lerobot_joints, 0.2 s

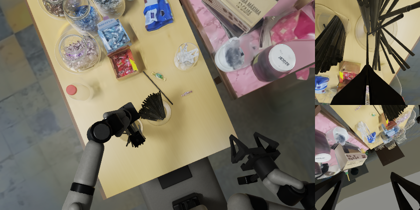R joints 47 67 126 -142 26 -41 -84, 277 -257 422, 78 3 -62, 30 86 41, 89. L joints -84 28 -80 -73 -18 -40 -63, 480 68 202, 6 0 -100, -18 98 -1, 3. Camera 435 -41 1282, 3 -2 -100, -38 -92 0
{"right_j1.pos": 47.0, "right_j2.pos": 66.9, "right_j3.pos": 126.1, "right_j4.pos": -142.5, "right_j5.pos": 26.1, "right_j6.pos": -41.4, "right_j7.pos": -84.4, "right_grip.pos": 99, "left_j1.pos": -83.7, "left_j2.pos": 27.5, "left_j3.pos": -80.4, "left_j4.pos": -72.9, "left_j5.pos": -18.3, "left_j6.pos": -40.1, "left_j7.pos": -63.2, "left_grip.pos": 3}

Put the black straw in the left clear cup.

{"right_j1.pos": 47.0, "right_j2.pos": 66.9, "right_j3.pos": 126.1, "right_j4.pos": -142.5, "right_j5.pos": 26.1, "right_j6.pos": -41.4, "right_j7.pos": -84.4, "right_grip.pos": 99, "left_j1.pos": -83.7, "left_j2.pos": 27.5, "left_j3.pos": -80.4, "left_j4.pos": -72.8, "left_j5.pos": -18.2, "left_j6.pos": -40.1, "left_j7.pos": -63.2, "left_grip.pos": 26}
